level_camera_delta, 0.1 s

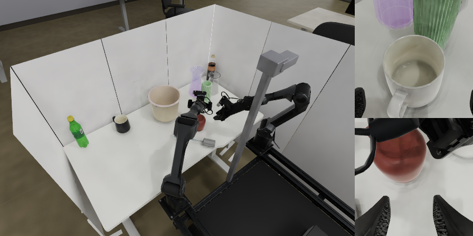R 239 910 889, -60 74 29, 48 4 88, 40. L 147 927 1006, 12 66 74, 99 0 -17, 99. Camera 1049, 0 72 69, 100 0 0

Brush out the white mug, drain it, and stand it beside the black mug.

R502505499500498497499 L503519530507500499501
